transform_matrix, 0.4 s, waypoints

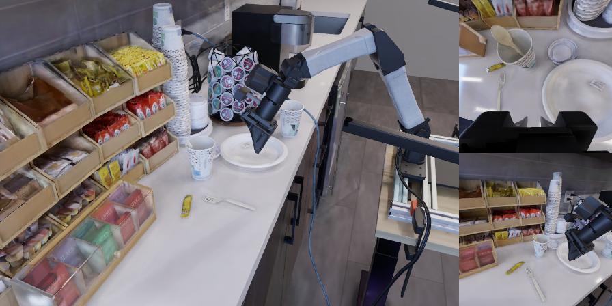R 433 234 95, 43 26 -86, 11 -96 -24, 28. Camera 119 1219 681, 33 -80 -50, -92 -38 0
matrix: 0.894 0.110 0.434 0.433 -0.009 -0.965 0.263 0.234 0.447 -0.239 -0.862 0.095; gripper: 0.028

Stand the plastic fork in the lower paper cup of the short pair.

matrix: 0.891 0.069 0.449 0.452 -0.097 -0.937 0.336 0.341 0.444 -0.343 -0.828 0.068; gripper: 0.024
